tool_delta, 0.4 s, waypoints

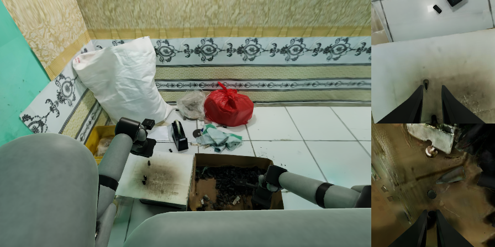R 285 802 290, -13 96 -24, 44 27 85, 11. L -160 622 450, 15 93 33, 96 -6 -28, 21. Base. Camera 818, -1 71 70, 100 1 0

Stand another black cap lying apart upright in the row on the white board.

R505501459500503504497 L503502499498504502499
